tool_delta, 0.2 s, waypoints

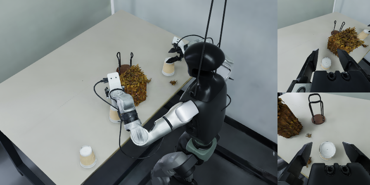R 169 1033 1225, -79 59 18, 23 1 97, 80. L -109 934 900, -22 49 84, 97 -1 26, 50. Camera 1145, 0 73 68, 100 0 0

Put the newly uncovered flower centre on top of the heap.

R487453470500500499490 L500500500500500500501
